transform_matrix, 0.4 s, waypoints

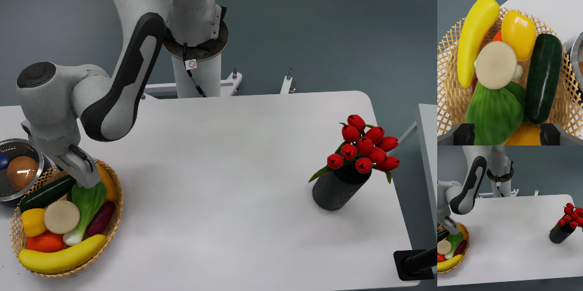R 660 -62 160, 28 2 -96, -35 -93 -12, 56. Camera 894 368 967, -45 -13 -88, -30 96 1
matrix: 0.895 -0.349 0.278 0.660 -0.368 -0.929 0.020 -0.062 0.251 -0.120 -0.960 0.160; gripper: 0.056

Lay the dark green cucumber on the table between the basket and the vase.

matrix: 0.753 -0.598 0.274 0.674 -0.618 -0.786 -0.019 -0.119 0.227 -0.155 -0.962 0.151
